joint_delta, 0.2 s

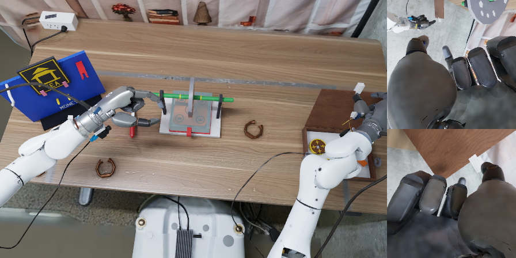R joints -52 -2 16 -118 -62 -49 17, 582 -517 233, 72 2 -69, -5 100 -2, 36, tips -63 -141 232, -60 -187 231, -28 -136 138, -7 -141 132, 7 -153 121. L joints 29 72 55 -98 -17 -46 9, 469 100 284, -12 -89 -44, 95 -22 20, 31, tips -65 147 221, -65 187 220, -32 148 126, -15 158 120, 5 161 111. Camera 110 -17 1036, 39 2 -92, 5 -100 0

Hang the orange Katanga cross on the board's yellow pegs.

R408393521456507543634512t498503500i498496501 L500500500500500500500503t500501500
